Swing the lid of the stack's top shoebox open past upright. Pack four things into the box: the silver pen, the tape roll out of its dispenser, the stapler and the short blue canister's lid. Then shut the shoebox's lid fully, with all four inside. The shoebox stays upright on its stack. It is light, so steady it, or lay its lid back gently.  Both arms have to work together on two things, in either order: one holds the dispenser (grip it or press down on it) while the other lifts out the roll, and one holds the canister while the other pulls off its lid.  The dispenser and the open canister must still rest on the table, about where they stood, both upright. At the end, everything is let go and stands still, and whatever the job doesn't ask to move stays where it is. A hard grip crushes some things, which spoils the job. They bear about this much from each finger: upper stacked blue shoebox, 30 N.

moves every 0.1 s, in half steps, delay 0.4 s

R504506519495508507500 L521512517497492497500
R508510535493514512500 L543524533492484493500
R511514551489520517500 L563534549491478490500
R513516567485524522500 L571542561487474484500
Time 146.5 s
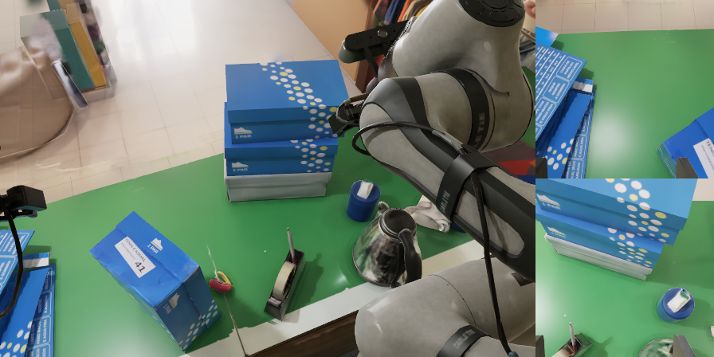C551 R541632385485589544593498536089e582582241 L401629333481587545593502535089e476580201

R515518578484526524500 L573544568486474482500
R516518583483526523500 L568540575484474481500
R518520588481526523500 L566538579483474478500
R517520590481526523500 L567538583481474478500
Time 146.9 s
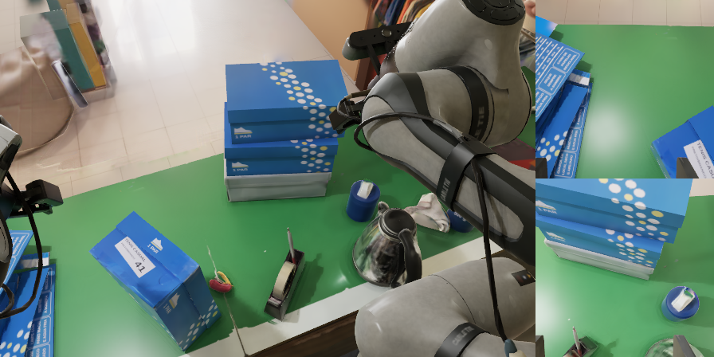C551 R542634389482589542595506530089e582578246 L408633336480590540590501543089e477578205

R515520591481524521500 L568538581481474478500
R511522594481522523500 L569542577478474479500
R509522595481522523500 L570544576476472478500
R511522596481522523500 L567544570474472477500
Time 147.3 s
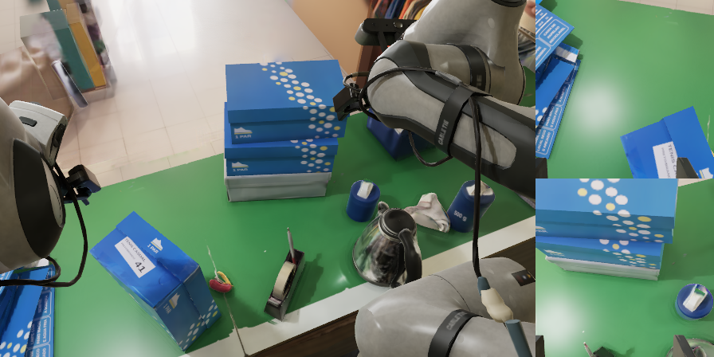C551 R544638399476590537597519517089e580568257 L417640344483594530584497555089e475570214

R513522595483520523500 L566546568474472479500
R516522594484520524500 L566550568474472479500
R517522592484518524500 L569550567475472482500
R518520582488514527500 L570552563475472482500
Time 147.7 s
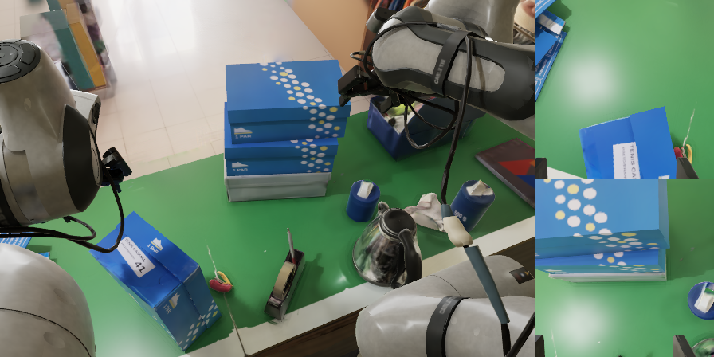C551 R546642410469590531595531504089e578561272 L426647354488597519576497565089e470562228

R517518573489510528500 L571552561476472484500
R518516560489508528500 L570552558475474486500
R516514549491506531500 L569554554476474491500
R513512539492504531500 L566556551477476493500
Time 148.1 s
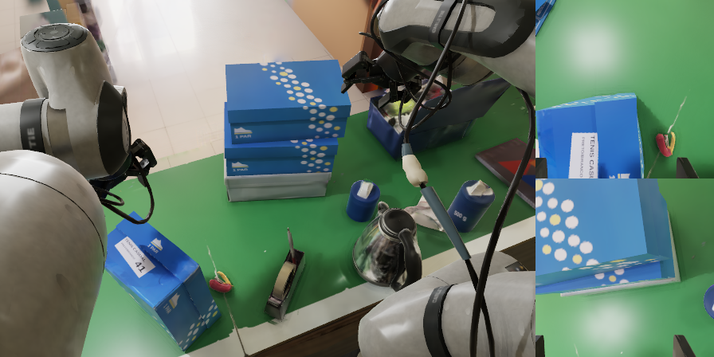C551 R548646422460587528589544491089e577556287 L436656361493600507566499575089e465556243

R511512534494502532500 L563558547478476496500
R508512529496500533500 L562560545481476499500
R507512526496498533500 L562564540482478502500
R508514524496498533500 L561564538483478504500
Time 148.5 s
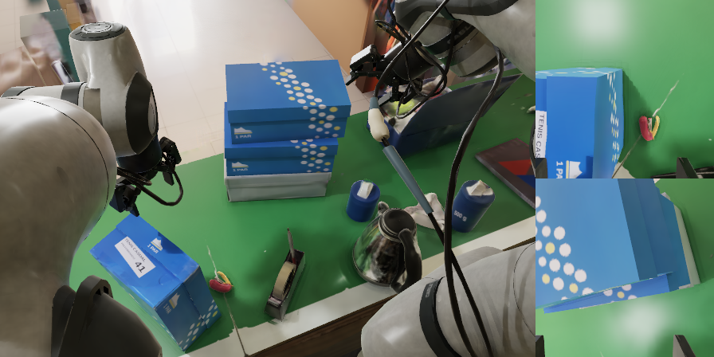C551 R551649428448582526581557483089e575555299 L446665367499600496556504583089e458554258

R508516524499498532495 L562568534487480506500
R508518524499498532495 L563572532491480507500
R508518524501498532500 L563574532495482509500
R507520526501500530500 L560578527498484512493
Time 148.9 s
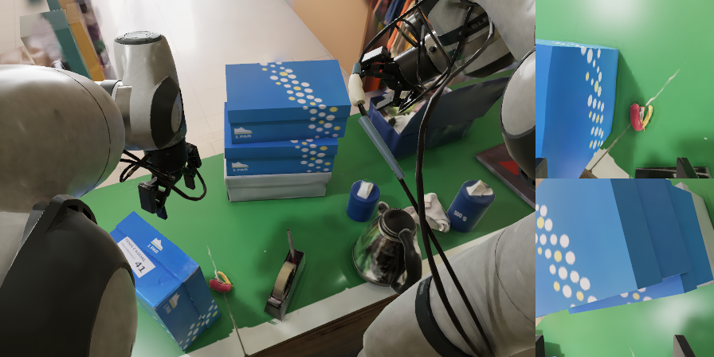C551 R552652430435572524569570480089e572555308 L455675371499599487547512588089e451555271

R511522528501502530500 L558582522501486515493
R514524526503502531500 L556582517503488516495
R516524525505502532500 L550584510507490520500
R516526525505504532500 L543586506510492523500
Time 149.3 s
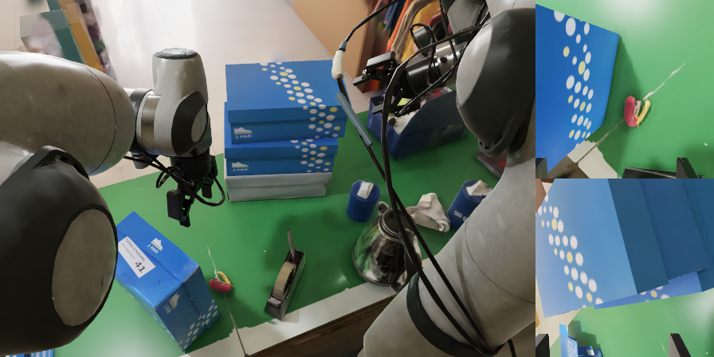C551 R552654431423559523555581478084e566556318 L463686372496598482538518591088e446559283

R516526525508504531500 L538586502514492526500
R510528525510500531494 L531588490517496528492
R508530524513496533494 L528588483520498531492
R509528522514494531495 L522580481521500529494
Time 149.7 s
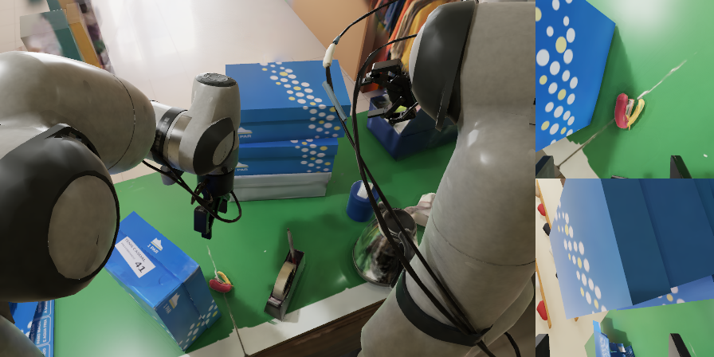C551 R552658433414545525540589477084e560560331 L471699372488598483531520593082e445563292

R508530518517486530500 L519580477523500530495
R507528515517480528500 L515578478525502531495
R507526515519476524500 L512572479523502530500
R507522515517478522500 L511566483521502525495
